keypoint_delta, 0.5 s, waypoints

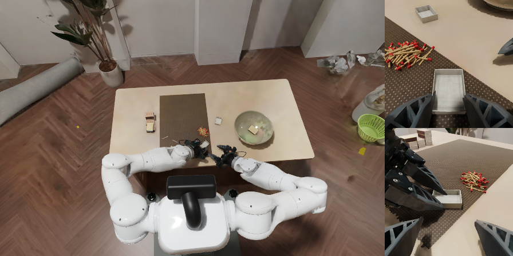R 115 1229 541, -62 47 63, 71 0 70, 61. L 51 1250 573, 52 67 53, 71 0 -70, 32. Camera 1262, 0 87 49, 100 1 0

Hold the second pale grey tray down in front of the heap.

R500500500496499497503500504 L496489495508500491491500508
